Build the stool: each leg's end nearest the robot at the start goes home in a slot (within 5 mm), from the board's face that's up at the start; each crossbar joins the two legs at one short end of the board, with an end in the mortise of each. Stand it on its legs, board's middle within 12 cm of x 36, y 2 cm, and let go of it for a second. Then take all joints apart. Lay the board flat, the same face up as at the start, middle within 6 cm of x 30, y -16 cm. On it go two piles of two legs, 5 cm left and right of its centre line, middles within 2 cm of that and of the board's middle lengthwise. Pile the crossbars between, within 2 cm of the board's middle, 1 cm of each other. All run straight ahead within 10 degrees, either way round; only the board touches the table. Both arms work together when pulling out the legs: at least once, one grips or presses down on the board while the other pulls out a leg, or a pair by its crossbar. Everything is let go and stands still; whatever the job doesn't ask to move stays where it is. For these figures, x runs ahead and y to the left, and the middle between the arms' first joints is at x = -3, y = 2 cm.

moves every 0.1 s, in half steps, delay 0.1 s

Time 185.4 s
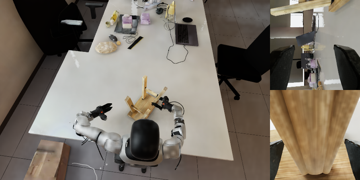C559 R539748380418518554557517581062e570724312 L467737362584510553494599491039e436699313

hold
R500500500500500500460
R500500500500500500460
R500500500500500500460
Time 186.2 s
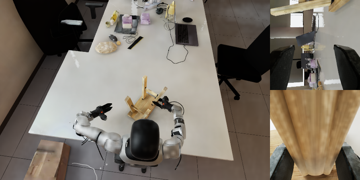C559 R539748380418518554557516581035e570724312 L467737362584510553494599491039e436699313

hold
R502506498498500500490
R501510494496500498490
R503524488491500495490
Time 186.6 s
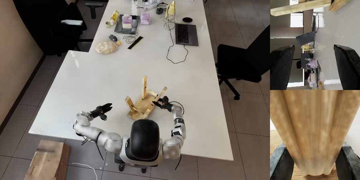C559 R539748380418518554557516581035e570724311 L467737362584510553494599491039e436699313

R502538482485500493490
R504550478481498492490
R505562471477498490490
R507572467473500489490
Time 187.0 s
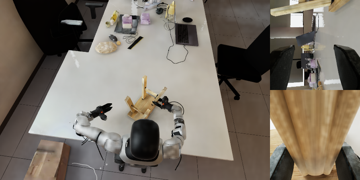C559 R539748380418519554557515581035e570724311 L467737362584510553494599491039e436699313

R508584461469500487490
R507596455464500486490
R509606449458498484490
R509604451460500486490
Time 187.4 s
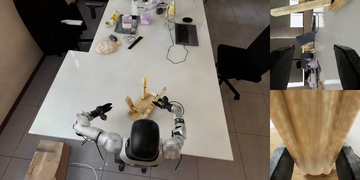C559 R539749379418521553556514581035e570724311 L467737362584510553494599491039e436699313

R509606449458500486490
R507600451461500488490
R507594453463502490490
R506578461469502493490
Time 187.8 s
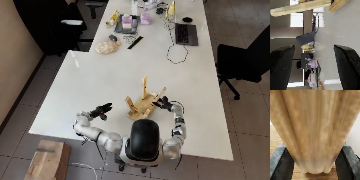C559 R538749379417522552555514582035e570723312 L467737362584510553494599491039e436699313

R507560469476504496490
R506544477482504500490
R504526483488504503490
R505512493492504505490
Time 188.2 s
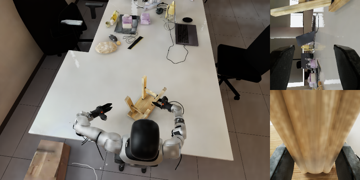C559 R538749379418522553556514582035e570724312 L467737362584510553494599491039e436699313

R504500500497504508490
R502490502501504508490
R501478506507502505490
R500472504510502501490
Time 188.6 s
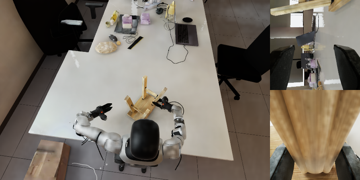C559 R539749379418521554557515581035e571724311 L467737362584510553494599491039e436699313

R500464504514502497490
R501464506514500499490
R501472508510500499490
R499480508508500503490
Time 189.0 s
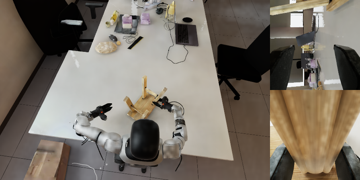C559 R539747379419521554557511581035e572725309 L467737362584510553494599491039e436699313

R499480508508500503490
R501480508508502503490
R501480506506502501490
R501480506506502501490
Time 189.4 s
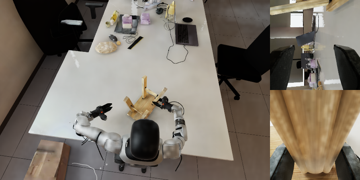C559 R539747379419521555557510581035e572725309 L467737362584510553494599491039e436699313

R500486504
R500494502
R500496502
R498494500
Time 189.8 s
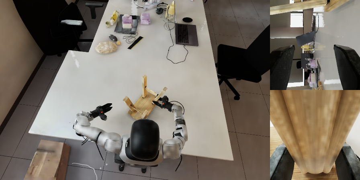C559 R539746380419520556558509581035e572724309 L467737362584510553494599491039e436699313

R498494500
R498496500
hold
hold
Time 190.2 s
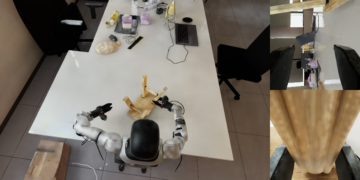C559 R539745380419519556558509581035e572724309 L467737362584510553494599491039e436699313

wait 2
R498478500511500493490
R496454500524500483490
R492436499536498474490
R486432499539498472490
R490438501539500470490
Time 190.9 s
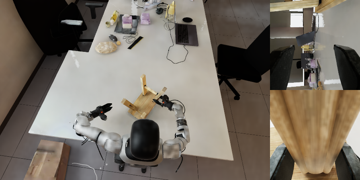C559 R538737380420518558557492581035e575724307 L467737362584510553494599491039e436699313

R490442501537500472490
R496448502539502470490
R496450502539502472490
R494452503543502471490
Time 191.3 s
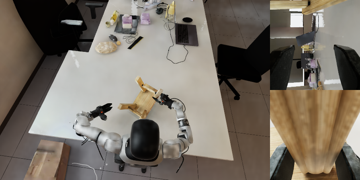C559 R536727379423518561552463577035e578722305 L467737362584510553494599491039e436699313

R496454504543504471490
R498458504543504471490
R499462506543504471490
R501468508543504471490
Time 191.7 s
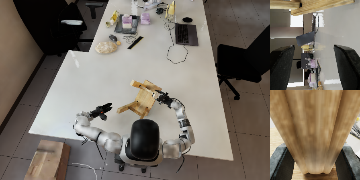C559 R535721379424516563545442568035e579721305 L467737362584510553494599491039e436699313

R501470508545506469490
R503476508545506469490
R503478508545506469490
R503480508543506471490
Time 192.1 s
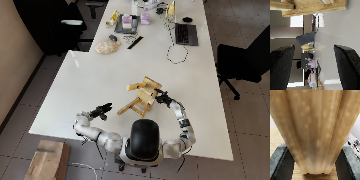C559 R533717379426513566533422553035e580720305 L467737362584510553494599491039e436699313

R503480508543506471490
R503478508543506471490
R501476508545506473490
R501472508547506473490
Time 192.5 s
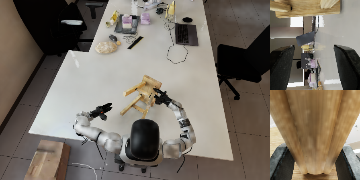C559 R532716379427511568518408534035e581719305 L467737362584510553494599491039e436699313

R501468506548504475490
R499464506550504475490
R499464506550504475490
R501464506550504475490
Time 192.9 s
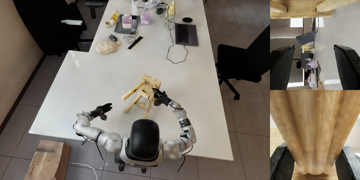C559 R531714379428507569502401513035e581719305 L467737362584510553494599491039e436699313

R501462506548504477490
R503466508548504475490
R505472510547506473490
R507476509547508471490
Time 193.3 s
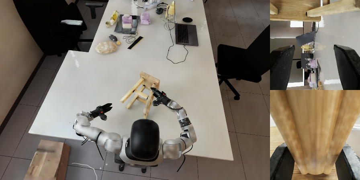C559 R529708379427499568488402484035e581718306 L467737362584510553494599491039e436699313

R507478509545508471490
R509484511545508469490
R511490513545510471490
R511498513545510471490
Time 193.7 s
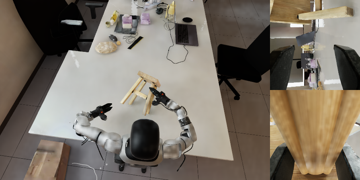C559 R527706379425494566476410465035e581717307 L467737362584510553494599491039e436699313

R511506513545510469490
R511516513545510469490
R511524513545510467490
R512536515543512467490
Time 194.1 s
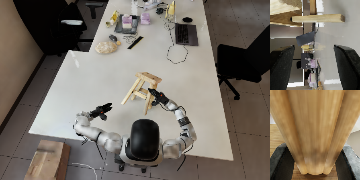C559 R526706378423488563465425443035e580717307 L467737362584510553494599491039e436699313

R514548515543514465490
R511560513541512466490
R513570511540512464490
R513578511537512464490
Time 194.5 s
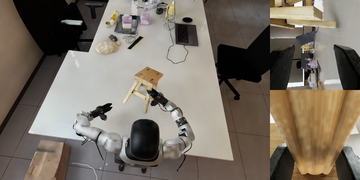C559 R524709379422481560457448427035e578720307 L467737362584510553494599491039e436699313

R513582509531512467490
R513570509519510474490e500500502
R513568505514510476490e504494502
R512568503508508477490
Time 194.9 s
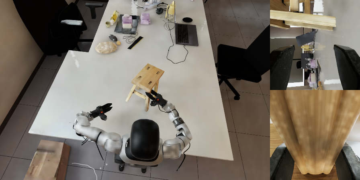C559 R524716379421479557449472419035e576722309 L467737362584510553494599491039e436699313

R512562503508508481490
R512554503504508483490
R512552503502508484490
R512552501502506484490e502496504
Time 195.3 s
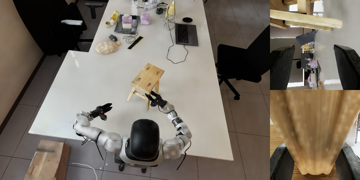C559 R524719379420478556447479418035e575721310 L467737362584510553494599491039e436699313

R510554501504506483490e501494506
R510554501503506486490
R512548501501506488490
R512540501499506490490
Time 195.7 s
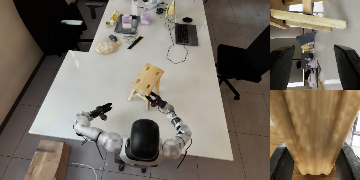C559 R523722380420479556446486417035e575720311 L467737362584510553494599491039e436699313

R514538501495506490490
R512536499495506490490
R512536499495506490490
R512536499495506490490
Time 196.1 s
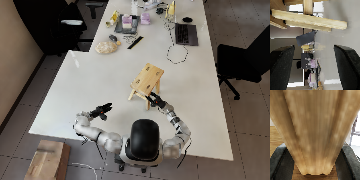C559 R523723379420478555446487417035e574721311 L467737362584510553494599491039e436699313

R512530501493504493490
R510528501493504493490
R508524501493504495490
R508522501493504495490
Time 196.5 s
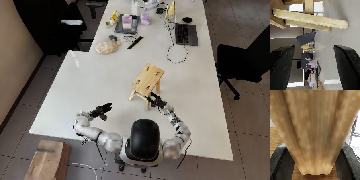C559 R524723379420479556445488417035e574721311 L467737362584510553494599491039e436699313

R508522501495502494490
R508522499495502494490
R508522499495502494490
R506522499493502495490
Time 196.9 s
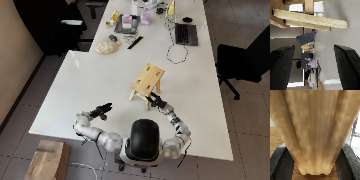C559 R524723380420479556445488417035e574721311 L467737362584510553494599491039e436699313

R508522499493502495490
R508522499493502495531
R506522499495502494531
R506518497498502496525
R493490495506496499507
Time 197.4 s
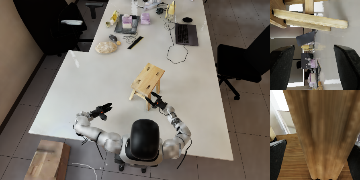C559 R526729381422486561441484421063e574721310 L467737362584510553494599491039e436699313

R491488495506496501500
R493490495
R496492498
R498496498
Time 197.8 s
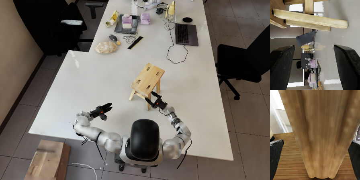C559 R526728380421484559442486420064e574721310 L467737362584510553494599491039e436699313

R500498500
hold
hold
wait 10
R496500502498492500460
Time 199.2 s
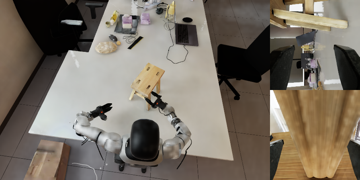C559 R525727380421484559443486419064e574721311 L467737362584510553494599491039e436699313

R492498505494482503460
R495500507494484503460
R503504506492492505466
R500498502490496505466
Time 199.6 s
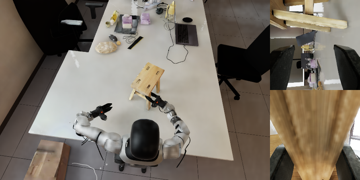C559 R524726380416483552449486415035e573720313 L467737362584510553494599491039e436699313

R502492502488498505466e513476509
R502472502479498510490e528464503
R502456498472498517490
R502444496464500524490
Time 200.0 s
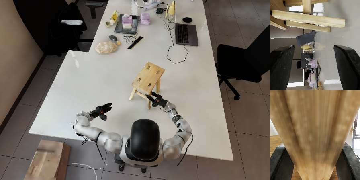C559 R525723381417486554450476417035e576716313 L467737362584510553494599491039e436699313

R500436496461498528490
R500434498459498528490
R500436498459498530490
R500442498459498530490
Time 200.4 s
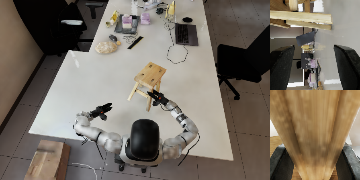C559 R527715381420488558453454425035e581710312 L467737362584510553494599491039e436699313

R502448498459498530490
R502456496459498530490
R504460496461498530490
R504468498461498530490
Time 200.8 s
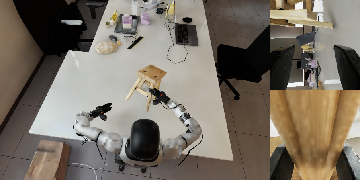C559 R528708381423492563461428443035e584706310 L467737362584510553494599491039e436699313

R504474498461498530490
R504482496461498530490
R504488496461498530490
R506492497461498530490
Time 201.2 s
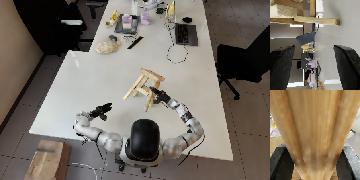C559 R529707381424495565471413460035e585704309 L467737362584510553494599491039e436699313

R508496497461500530490
R510498499463500532490
R512496501465502532490
R510492501465500532490
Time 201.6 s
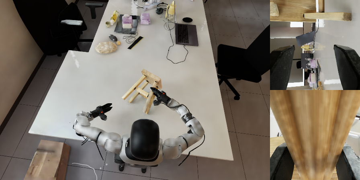C559 R530712380425503566486402488035e586704309 L467737362584510553494599491039e436699313

R510488501467502532490
R510484503467502534490
R513480505469504535490
R511476507470504537490
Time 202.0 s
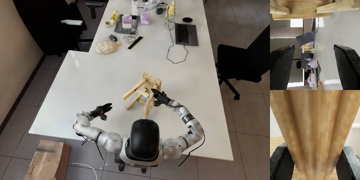C559 R531716379426510566496401511035e586705308 L467737362584510553494599491039e436699313

R509474505470504537490
R508482503467502536490
R506492499465500534490
R506502497463500532490
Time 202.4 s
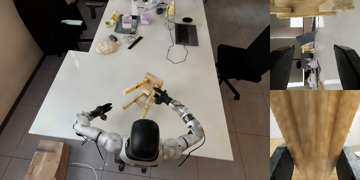C559 R533714381427509568518407531035e586705308 L467737362584510553494599491039e436699313

R501508494459498530490
R501516494457498531490
R503522494455498529490
R503532494455496527490
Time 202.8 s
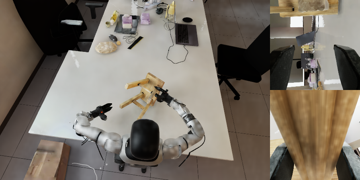C559 R534714381426509567534420549035e586705308 L467737362584510553494599491039e436699313

R503540492453496527490
R503548492453496527490
R503554490451496527490
R503560490450496525490
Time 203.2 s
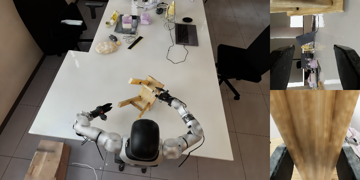C559 R535717381424511564546439565036e585707308 L467737362584510553494599491039e436699313

R505564489450496525490
R507564491452498525490
R507564493455498527490
R509566493456500527490
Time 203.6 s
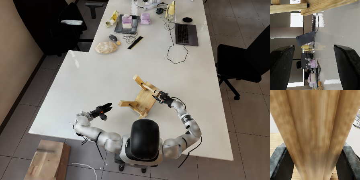C559 R536726381422516561552463577035e584710309 L467737362584510553494599491039e436699313

R510566495458500526490
R510562497462500524490
R508552497468500523490
R512536499478502516490
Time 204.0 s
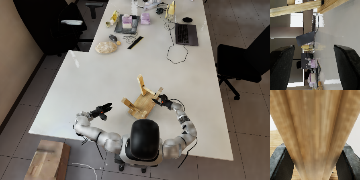C559 R537738380419519556555491583035e580715310 L467737362584510553494599491039e436699313

R510526499483500514490
R508520499487500511490
R506518501487500511490
R504508502493500509490
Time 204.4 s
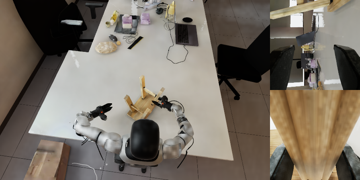C559 R538745379418520554556507582035e577718311 L467737362584510553494599491039e436699313

R502506502495500509490
R502510500495500507490
R502516500493500507490
R502520500489500507490
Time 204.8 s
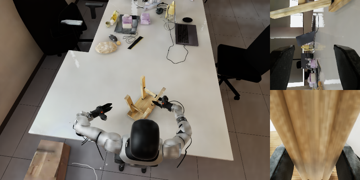C559 R538745380417518553555510583035e575719312 L467737362584510553494599491039e436699313

R502522498488502505490
R506522497490502503490
R503520494492502501490
R503520494492502499490
